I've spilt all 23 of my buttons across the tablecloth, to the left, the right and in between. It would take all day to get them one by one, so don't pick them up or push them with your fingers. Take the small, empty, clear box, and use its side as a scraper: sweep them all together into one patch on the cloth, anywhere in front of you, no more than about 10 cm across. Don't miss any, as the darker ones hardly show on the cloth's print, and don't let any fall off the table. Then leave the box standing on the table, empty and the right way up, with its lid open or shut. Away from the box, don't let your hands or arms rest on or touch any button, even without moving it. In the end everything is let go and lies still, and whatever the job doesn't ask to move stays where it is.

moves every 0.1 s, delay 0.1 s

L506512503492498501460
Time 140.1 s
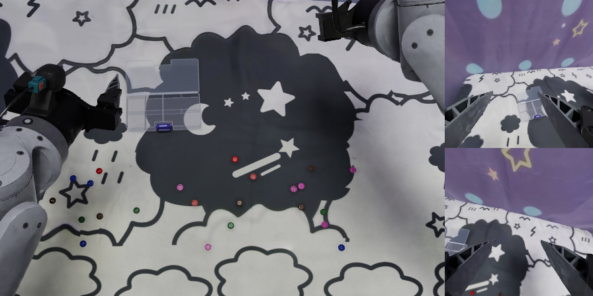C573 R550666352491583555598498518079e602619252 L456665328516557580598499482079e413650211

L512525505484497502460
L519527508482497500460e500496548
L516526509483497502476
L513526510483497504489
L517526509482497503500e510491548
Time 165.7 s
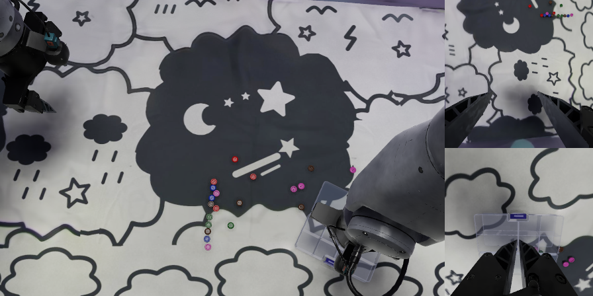C573 R554714277499600499411500545002e556571280 L438685331519598498488500401078e414576270

R517499532
R512499523
R508500515
R504493506
R501487499
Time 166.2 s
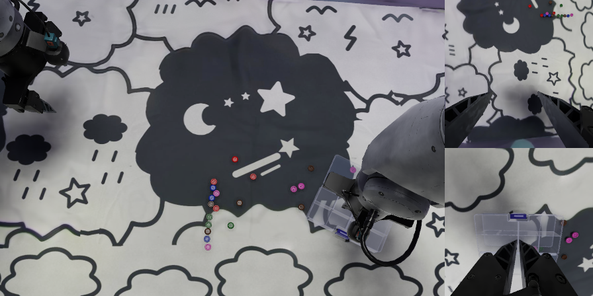C573 R559713288500600500411500546002e558571280 L438685331519598498488500401078e414576270

R506487505500508499500
R513490513500517499500
R517494519501520500500
R519497520501520500500
R519499519501520500500
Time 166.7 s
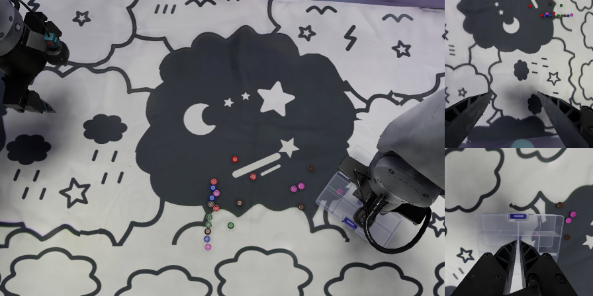C573 R564709291500600499423501564002e562568279 L438685331519598498488500401078e414576270

R519500518501520500500
R519500516500521500500
R519500516500521500500
R517500517501520500500
R517500517501520500500
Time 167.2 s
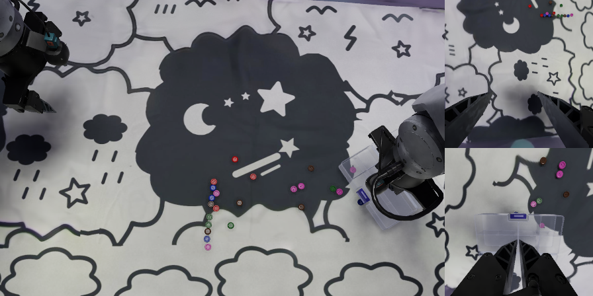C573 R573709300500600499451501587002e570570277 L438685331519598498488500401078e414576270

R517505517500520500500
R517510516500520500500
R507513509501511500500
R499513501501503500500e506513500
R487508497e502506501
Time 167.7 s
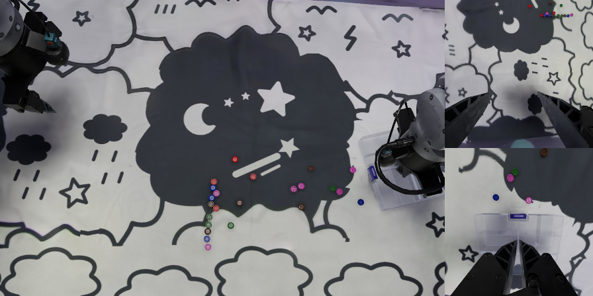C573 R579713306501600500476500597002e575576277 L438685331519598498488500401078e414576270

R482503497
R472500495
R463500492
R460499492
R460499493
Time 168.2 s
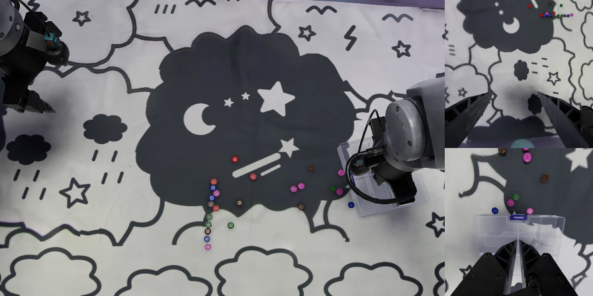C573 R568714303501600500478500597002e572576278 L438685331519598498488500401078e414576270

R463499494
R463499494
R463499493
R463499493
R463500492
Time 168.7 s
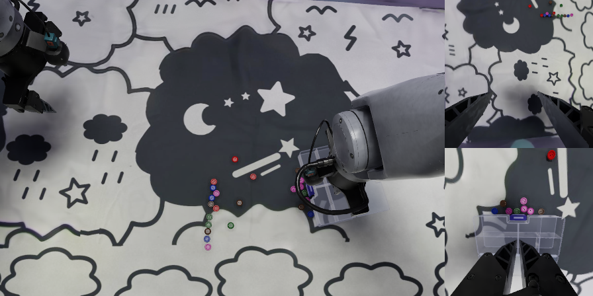C573 R550714299501600500478500597002e565576280 L438685331519598498488500401078e414576270

R462500492
R463500492e490505503
R463500492e491506503
R464500492
R467500492
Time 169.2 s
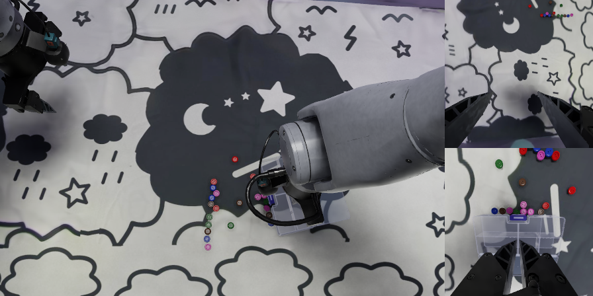C573 R533714295501600500477500597002e559578281 L438685331519598498488500401078e414576270

R477500494
R482500496
R484500497
R484500497
R486500498
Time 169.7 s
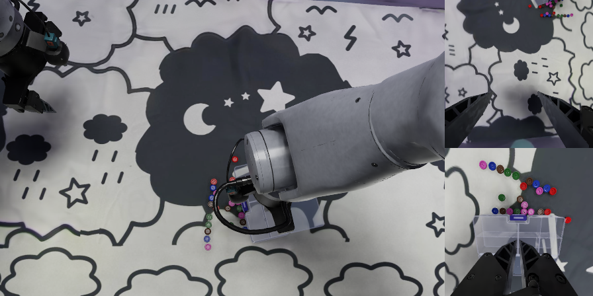C573 R523714293501600500477500597002e554579282 L438685331519598498488500401078e414576270

R489500498
R491500499
R494500500
R493500500
R492500499
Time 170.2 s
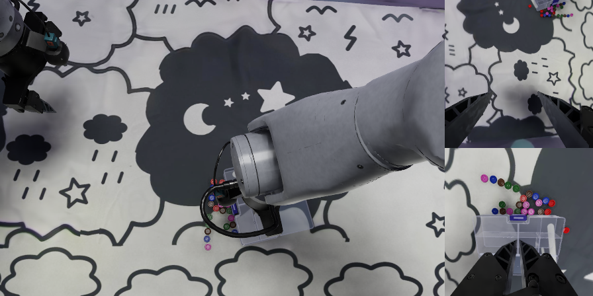C573 R519714292501600500477500597002e552580282 L438685331519598498488500401078e414576270

R491499498
R493499499
R496500500
hold
hold
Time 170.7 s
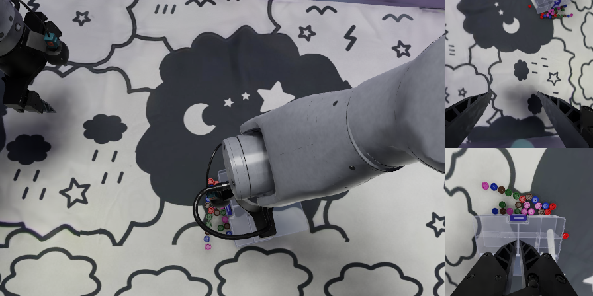C573 R516714291501600500477500597002e551580282 L438685331519598498488500401078e414576270

hold
R501493501
R503486502
R501486510500492501500
R497490519500484501500
R497495523501481499500
R495497524501481499500
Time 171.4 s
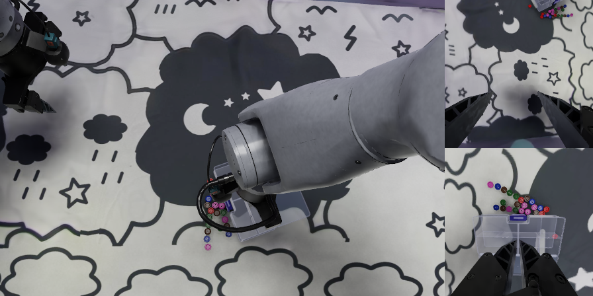C573 R516710295499600499462500593002e549577282 L438685331519598498488500401078e414576270

R495498523501481499500
R496499523501481499500
R496500522500480500500
R495500522500481500500
R496500522501481499500
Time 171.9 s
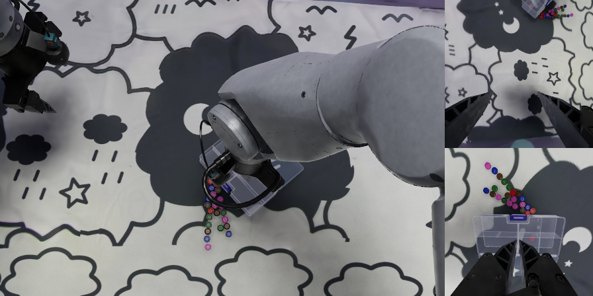C573 R512710305499600499432500573002e542577282 L438685331519598498488500401078e414576270

R495500521501480499500
R496500521500481499500
R496500521500481499500e496512501
R495501522501481500500e497513501
R493501520500481501500
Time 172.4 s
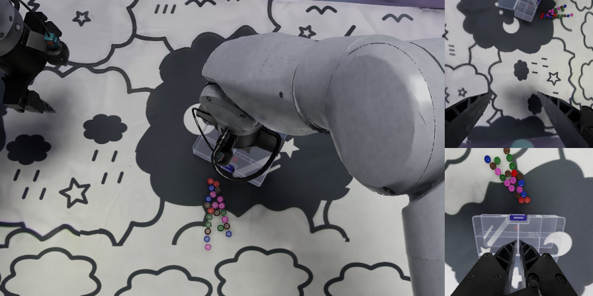C573 R510710316500600500410500544002e537582281 L438685331519598498488500401078e414576270

R495500521500481500500
R495500522500481500500
R495506522501481500500
R495511521501481500500
R497513508500489499500e501522500
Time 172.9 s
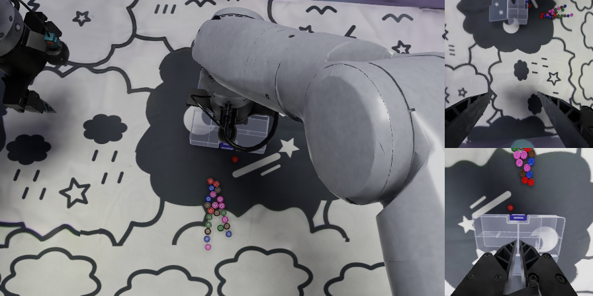C573 R507711326500600500401500510002e534588281 L438685331519598498488500401078e414576270

R498513498e505514501
R498508486
R501503482
R501500473
R500500468
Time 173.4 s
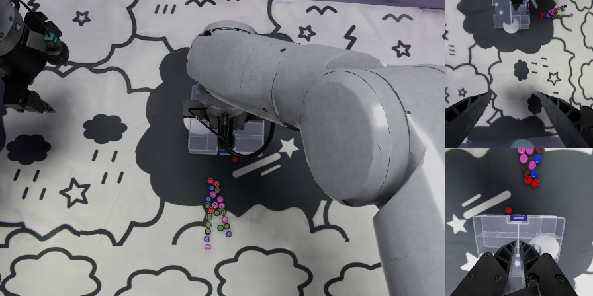C573 R505715323500600501400500505002e535591282 L438685331519598498488500401078e414576270

R500499463
R500499465e510486501
R500498470e511490501
R500498482
R501498486
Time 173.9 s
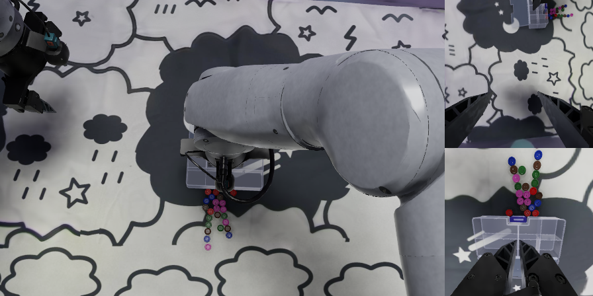C573 R505715307500600500400500504002e537585282 L438685331519598498488500401078e414576270

R501499488
R500499488
R500498490
R500498491
R500499494
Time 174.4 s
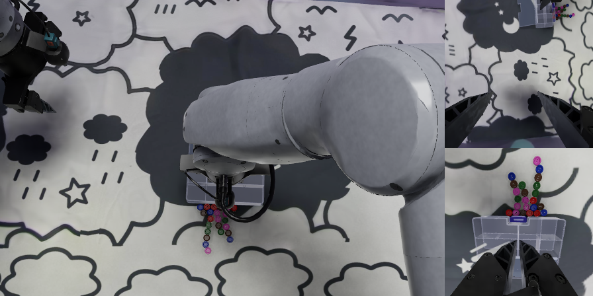C573 R505715301501600500400501504002e537583282 L438685331519598498488500401078e414576270

R500499495
R500499494e507499501
R500499493e507499501
R501499495
R501499498
